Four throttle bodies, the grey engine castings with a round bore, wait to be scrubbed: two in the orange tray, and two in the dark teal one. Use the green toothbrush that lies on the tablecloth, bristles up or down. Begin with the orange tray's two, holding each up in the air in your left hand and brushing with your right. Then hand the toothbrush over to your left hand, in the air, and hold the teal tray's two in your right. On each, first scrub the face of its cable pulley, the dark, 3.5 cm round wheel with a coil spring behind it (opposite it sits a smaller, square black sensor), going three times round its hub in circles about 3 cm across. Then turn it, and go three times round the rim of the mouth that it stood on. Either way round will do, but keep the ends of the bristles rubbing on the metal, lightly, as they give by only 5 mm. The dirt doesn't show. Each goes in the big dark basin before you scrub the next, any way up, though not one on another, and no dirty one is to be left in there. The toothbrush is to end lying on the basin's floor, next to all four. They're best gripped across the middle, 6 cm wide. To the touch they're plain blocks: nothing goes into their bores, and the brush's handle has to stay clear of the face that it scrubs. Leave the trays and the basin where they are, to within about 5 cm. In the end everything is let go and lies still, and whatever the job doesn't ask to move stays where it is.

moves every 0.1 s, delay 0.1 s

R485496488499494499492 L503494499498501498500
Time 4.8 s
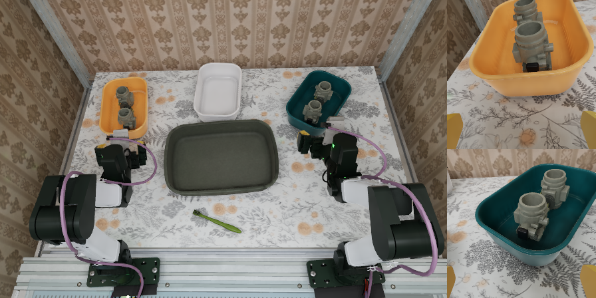C560 R563711387491538592599510505093 L407718385473538589596520520095

R469493475499489498492 L507488497497502495500
R452490459499482497485 L509478503494502492494
R443487451499477496489 L510469512494501490494
R443492446498475494483 L508468527490500488493
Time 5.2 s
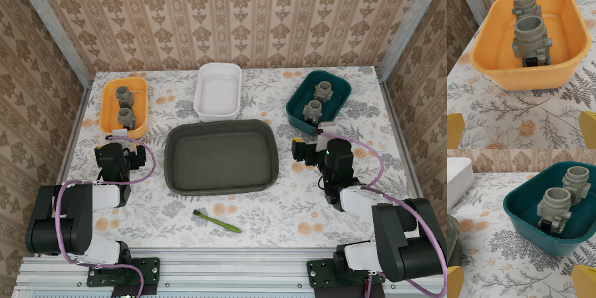C560 R551707377478537590598509520076 L407713385475542587597517519089

R444499444496475493489 L506475533485498488500
R446507442495474492483 L503485539480496488495
R449510441494475491489 L498496541476495488500
R453511441494475491484 L495508538474494488495
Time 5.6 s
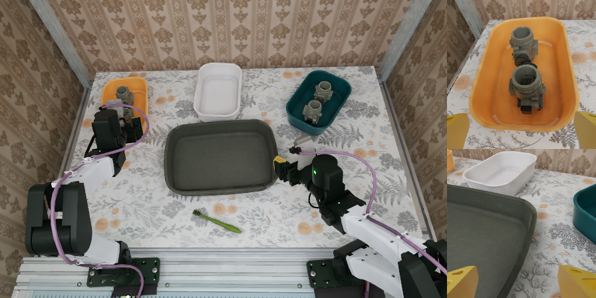C560 R531705360454539580588506548055 L408701402477553582597510521083

R455511440495475490489 L494511534474494489500
R458514441496476490486 L492511531475493489500
R460515442496476490492 L490510529477493490500
R463518447496478490494 L491511527478493490500
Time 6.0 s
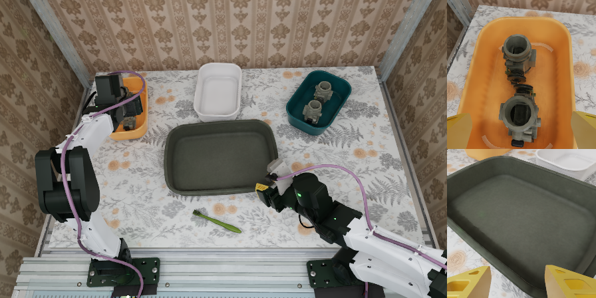C560 R514708339435547559568503573036 L405701418478570568597507524080

R466518452497479491500 L491513525479493491500
R469521460497482492500 L492518521481494491500
R470519466498484494500 L493522518482494492500
R473518477499488498500 L493528511485495493500
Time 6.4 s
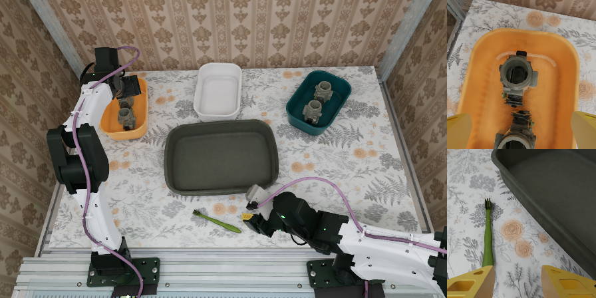C560 R503720321430561537548501588035 L402703432479580556596504529080

R473513485501491502500 L494531509487496494500
R477506495502495506500 L495529502490497495500
R482504498503497506500 L496523501493498496500
R487497501503499507500 L497514498495498497500
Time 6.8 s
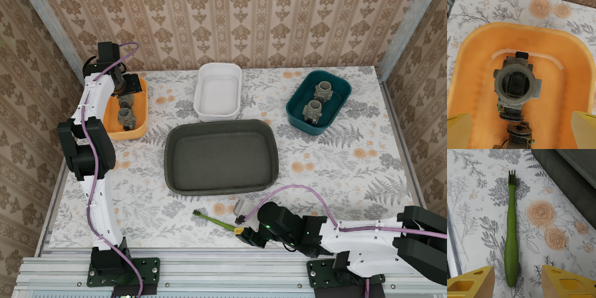C560 R499726319430563533543501590035 L401711435481585549595504530080

R489491501503499507500 L498506500497498497500
R492489501503499506500 L498502501499498498500
R494491500502499505500 L498503500
R495493499501499503500 L498505499498499498500
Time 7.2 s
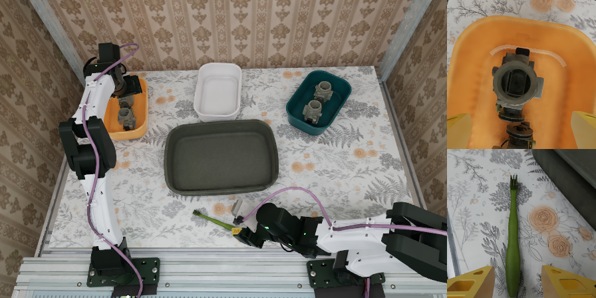C560 R498725319428560533543501590035 L401712435481586548595504531080

R496494499501499503500 L498505499498499498500
R497495499 L498504499
R497496499 L499503499
R498497499 L500501499
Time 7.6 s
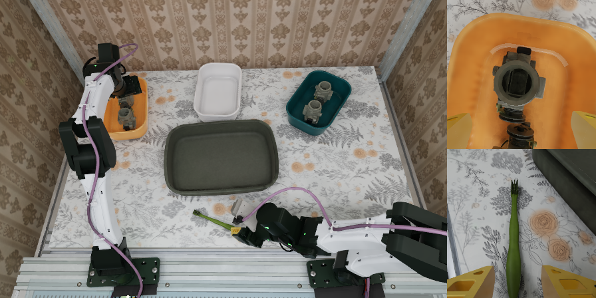C560 R497724319426559534542501591035 L400713435482587547595503532080

hold
hold
hold
hold
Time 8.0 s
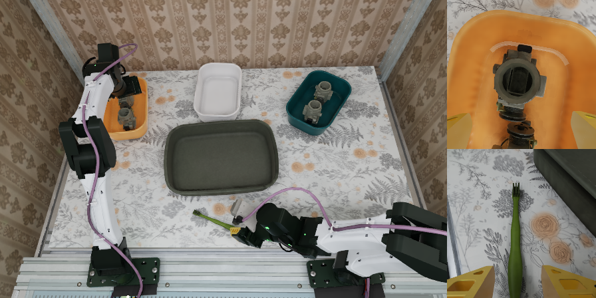C560 R497724319426558534542501591035 L400713435482587546595503532080

hold
R497505500498500496500 L497508503500507500500
R494511500496500492500 L494515507499515499500
R491519501495500489500 L492526512499519499500
R488524503495500489500 L492532518500519500500
R489526503496500492500 L497530521502515501500
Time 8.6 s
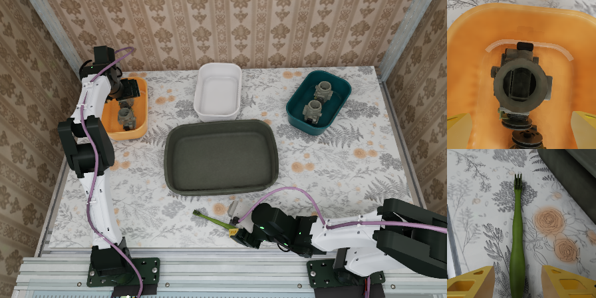C560 R495729319431565531541501591035 L397721436490589544598501521080

R489526504497500496500 L502523524505511501500
R488515505 L503511521506508501500
R486506506501501503500 L503502519506506501500
R491503504 L502496515506504502500
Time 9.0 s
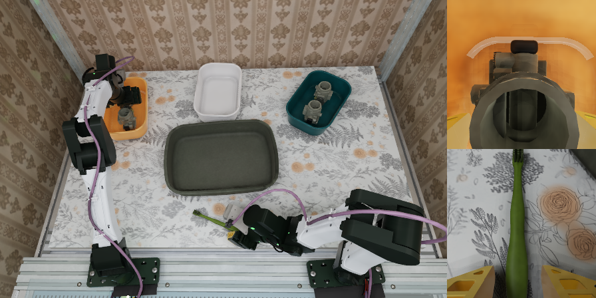C560 R494736319433568530541501591035 L397729439493590543599500515080

R494503503 L502493512506503502500
R496503502 L502495509505503501500
R497503501 L502496508504503501500
R497503501 L502496507504503501500
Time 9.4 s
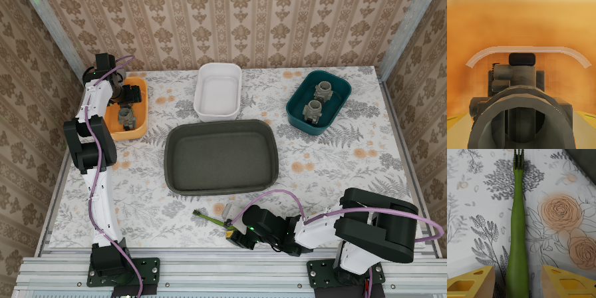C560 R493736320432567530541501591035 L397729440493589545599500514080

R497504501 L502496507504503502500
R497503501 L502497506503503501500
R499503501 L502498504
R501504500
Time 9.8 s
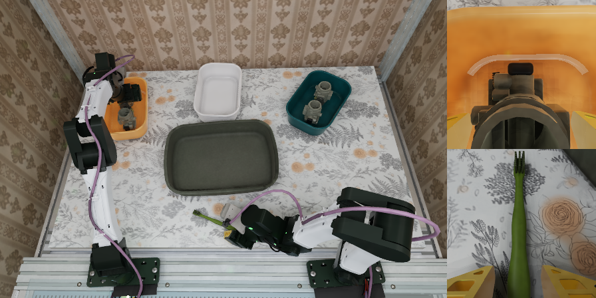C560 R492736320432567530542501591035 L397728442493588548599501512080

R502503500
R503503500
R503503500
R503503500
R503503500499500498465 L500500500500499500460
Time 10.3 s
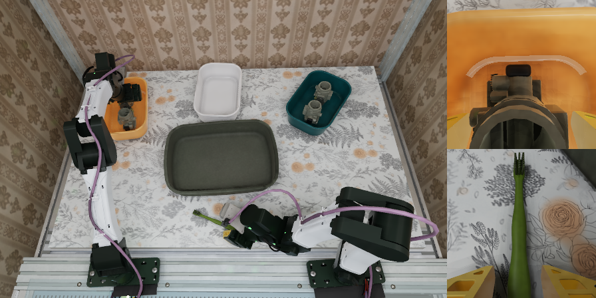C560 R491736320432567530542501591035 L397728442494587548599501511080

R503503499499500498465 L500500499500499500460
R503503499499499499485 L499500499500499500460
R503503499499499499485 L498500499500499501460
R503503498499499499485 L499500499500499501460
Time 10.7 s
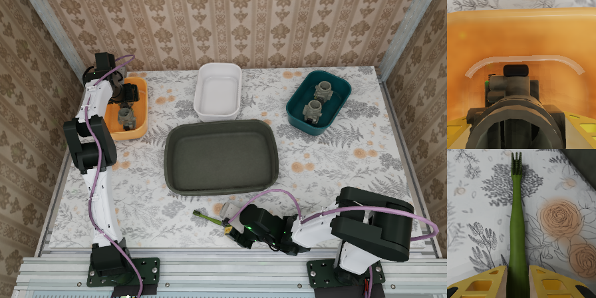C560 R492736320433567531542501591016 L398728442494587548599500511059

R502503498 L499500499500499501460
R498483500500499501490 L499471502504499501490
R493463502501499502490 L500441504508499501490
R495450501502498502490 L502422504512498502490
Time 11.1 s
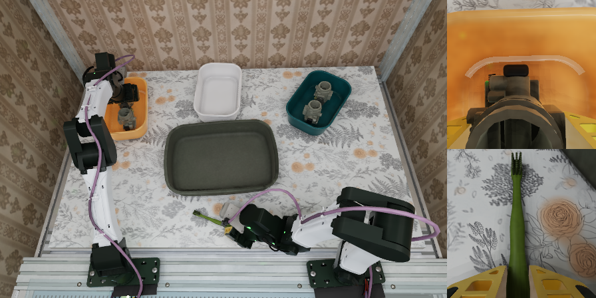C560 R492735320434569530542501591016 L398728442494588548599500511059

R495441503503498504490 L503404504515497503490
R504450502502497501490 L513396505521497503490
R513463499501496497490 L525388505525497504490
R523476498499494493490 L546394501529499503490
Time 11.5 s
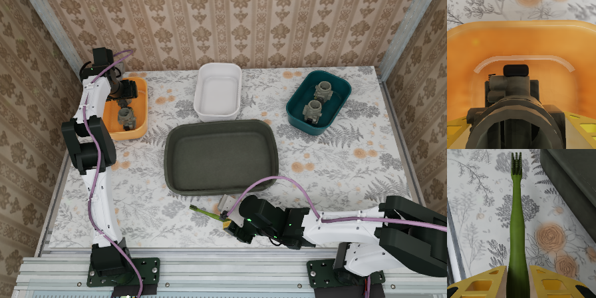C560 R492720320433569529541501591016 L400717440493586550599501513059

R527482497498493491490 L561405501531501501490
R531483497497492490490 L570420498533501499490
R533483496497491490490 L571427498534501497490
R537483496497490491490 L568428497537500496490
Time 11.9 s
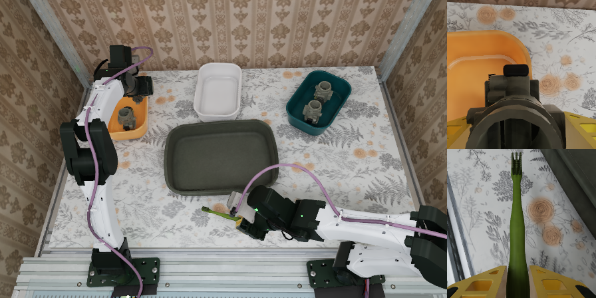C560 R503718320442578522537502593016 L423708432496579561600500507059

R540484496498490490490 L565422498540499495490
R544484496499491490490 L564415500544499493490
R545483497499491489490 L565409500546499492490
R547483498500492489490 L566407500547500490490
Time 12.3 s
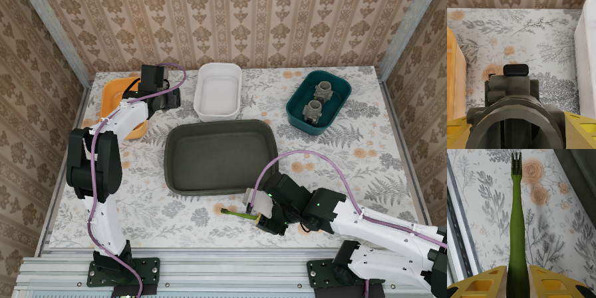C560 R519715320454587515534502594016 L450706423503565576600497498059

R548484499500492488490 L566406499547501489490
R549486499499492487490 L566408496546502487490
R550487501499492487490 L565409494545502486490
R549488502498492487490 L565408490545502484490
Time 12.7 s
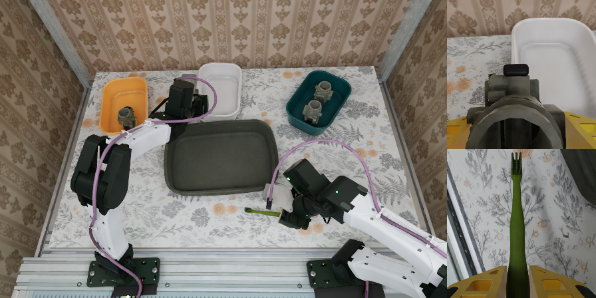C560 R536712322467594511535501594016 L474702416514545588599496487059

R548488503498492487490 L564407488544503482490
R544488505497491489490 L565406485544504480490
R542488508496491491490 L564411483542506480490
R540489512496492493490 L564420480539507481490
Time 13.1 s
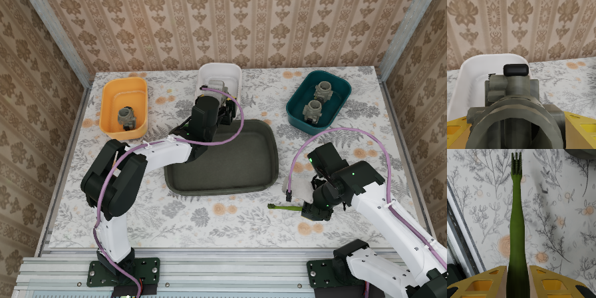C560 R550709326477597506535503593016 L497689409528517594596491473059

R538490516496492496490 L564428476537509481490
R535492522497492499490 L564428474536510481490
R533493527498492502490 L565421474536512479490
R528495533501493506490 L564411472538513477490
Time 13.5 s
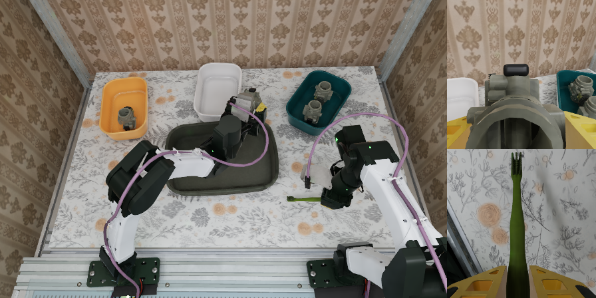C560 R561709333479598500537508593016 L517691401541502591591494459059

R525495537503493509490 L563405468539514475490
R520496540506494513490 L554409466537514475490
R516496544508495515490 L546417464534514477490
R509494546511496516490 L528427469528511480490
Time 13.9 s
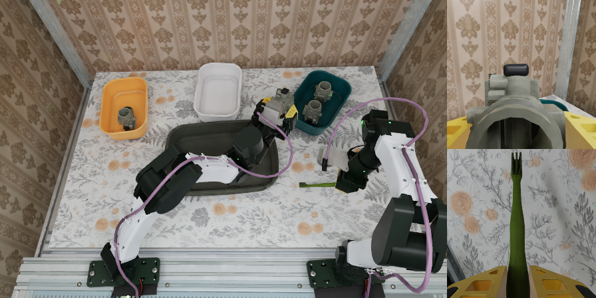C560 R571709344470595498536513592016 L538682393552477582583495445059

R504492550514496517490 L514434476523508482490
R497488551517497518490 L501438483519504484490
R493486551518497520490 L496440488516503485490
R488481551518497521490 L495443489514502485490
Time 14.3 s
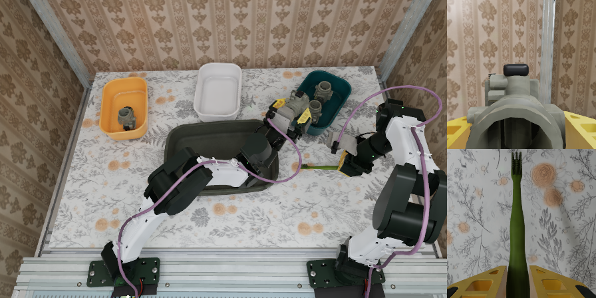C560 R572708358455589507534510593016 L543680390556469577580497441059

R484477551519497523490 L495445490513502486490
R480471550519498524490 L495446490513502486490
R476467548519498526490 L496446490513502486490
R478463541516498525490 L495451490512502487490
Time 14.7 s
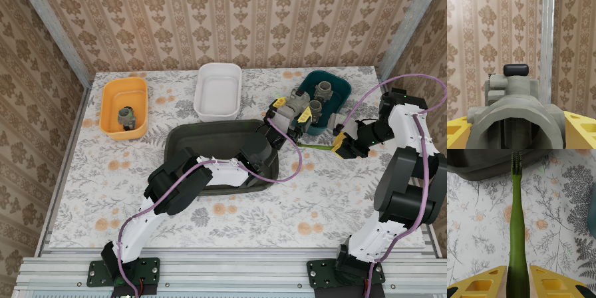C560 R568703371438576517532505595016 L543676390555464575580497440059

R480462534514498523490 L494462491509502489490
R488464521508500519490 L495477493506501493490
R493466509503502516490 L497486495503501496490
R497473500499502512490 L498491497
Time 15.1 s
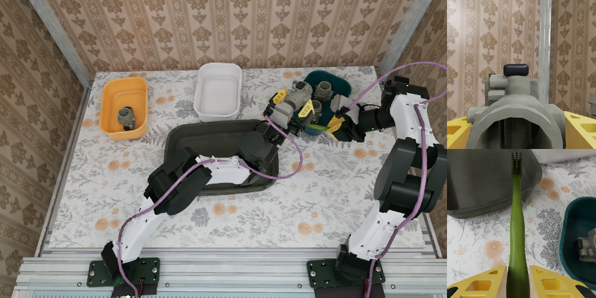C560 R565694380426563524532501595016 L542668388553454572579495439059

R500479496497503510490 L499494498
R501486496497502507490 L500495499
R499490497498501506490 L500496499
R498493499499500505490 L500496499
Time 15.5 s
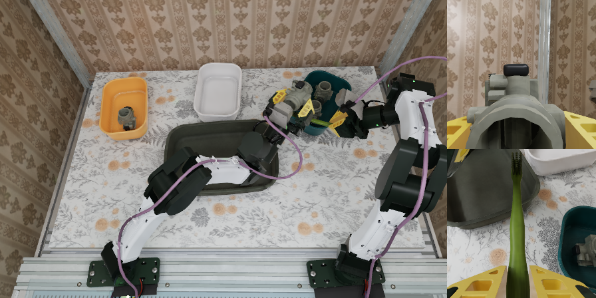C560 R566691379424561524534505594016 L542668388553453571578494438059

R498493500500500505490 L500496500
R498494501501500504490 L499496500
R499493501502500504490 L499496500
R499494501502500503490 L499497500
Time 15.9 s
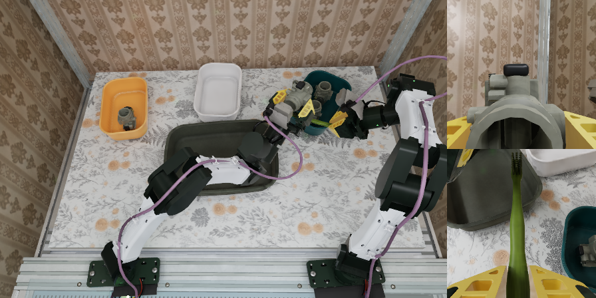C560 R565690379423559524534507594016 L542668387553453571578494438059

R500496501 L499497500
R499498501 L499497500
L499497500
L499497500
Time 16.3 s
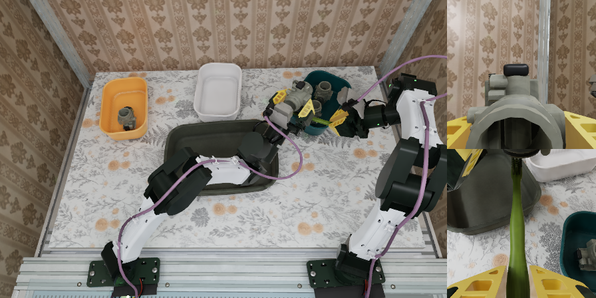C560 R565689379422557524534506594016 L542667387553453571578494438059

L499498501
L500499501
L501502501
L501504501
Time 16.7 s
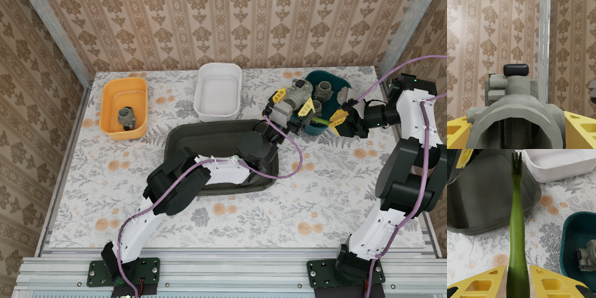C560 R565689379422557524534506594016 L541666387552452571578494438059

L501504501
L501503501
L501503501
L500503501
hold
